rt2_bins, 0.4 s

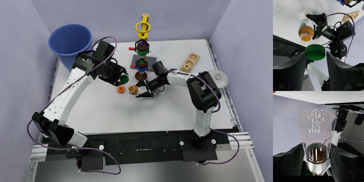R 275 18 123, -23 86 -46, -93 -34 -16, 51. L 267 76 286, 35 -34 -87, 73 -48 48, 41. Camera -158 35 957, 47 -2 -88, -5 -100 0

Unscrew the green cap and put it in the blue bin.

0 128 128 128 128 128 128 226 160 163 152 147 100 122 255
